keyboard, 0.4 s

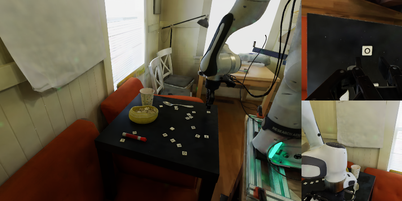R 341 473 834, 0 100 -1, -19 -1 -98, 34. Camera 520, 0 47 88, 100 -1 0

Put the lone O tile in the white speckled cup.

> d3 f12 s1 x1
